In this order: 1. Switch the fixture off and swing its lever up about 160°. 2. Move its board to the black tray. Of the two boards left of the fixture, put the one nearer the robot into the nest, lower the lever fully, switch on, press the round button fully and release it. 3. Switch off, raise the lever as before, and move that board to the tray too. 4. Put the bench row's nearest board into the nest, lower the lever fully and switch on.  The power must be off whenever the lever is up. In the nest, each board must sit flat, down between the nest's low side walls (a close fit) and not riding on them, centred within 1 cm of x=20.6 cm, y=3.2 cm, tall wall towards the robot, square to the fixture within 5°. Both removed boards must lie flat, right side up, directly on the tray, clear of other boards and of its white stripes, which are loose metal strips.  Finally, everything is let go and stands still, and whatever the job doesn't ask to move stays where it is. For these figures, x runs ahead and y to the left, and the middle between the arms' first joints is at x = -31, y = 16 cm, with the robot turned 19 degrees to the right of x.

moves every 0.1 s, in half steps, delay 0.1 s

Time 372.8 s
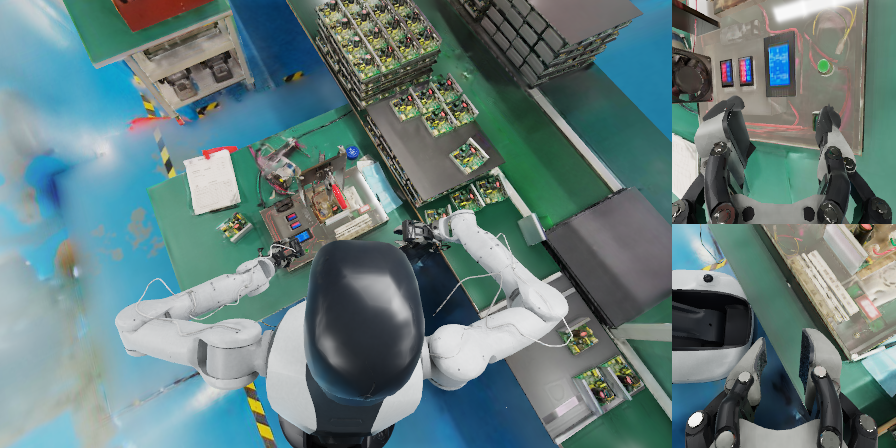C572 R557771325418557500500500600031e634698258 L458791317538572558543542420060e380702243

L488514492494496501500
L493508495
L493510495496498501500
L493512493496496499500
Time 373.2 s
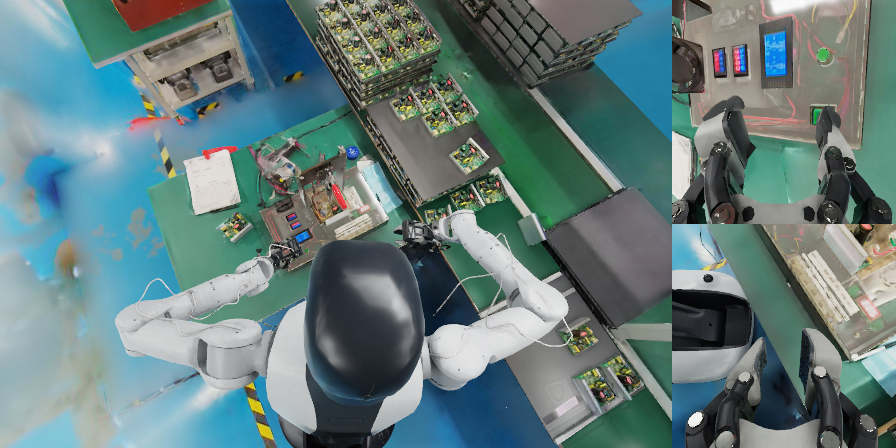C572 R557771325418557500500500600031e634698258 L456793317536574557544540420060e380702242

L490512492494496499500
L492512491
L495506495
L497504496
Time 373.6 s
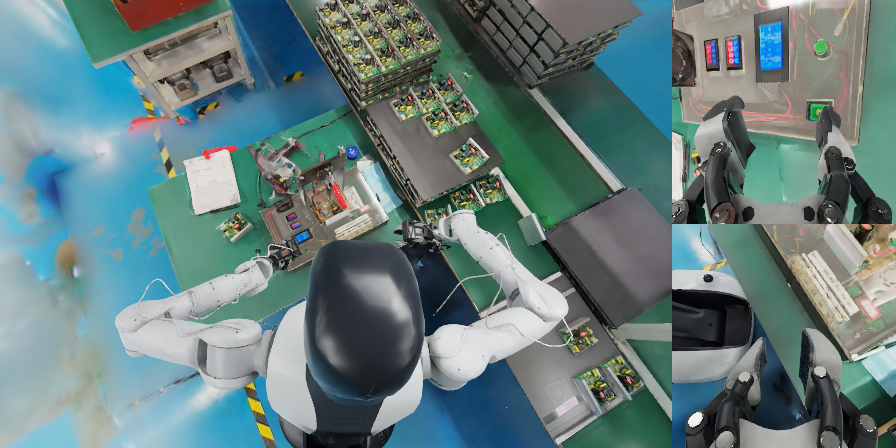C572 R557771325418557500500500600031e634698258 L455795316536575556546538420060e380702242

hold
hold
L497512496
L497524496
L497534496
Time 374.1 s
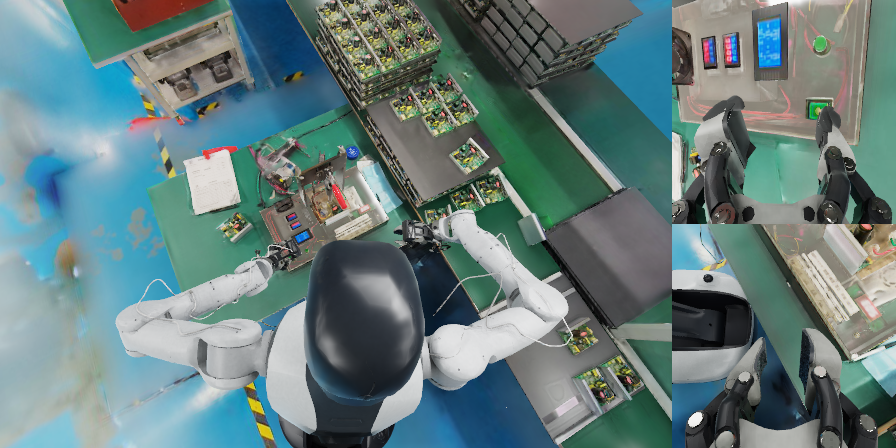C572 R557771325418557500500500600031e634698258 L454797315535575555546538420060e381703242

L497538496
L497534496
L499526496
L502512498
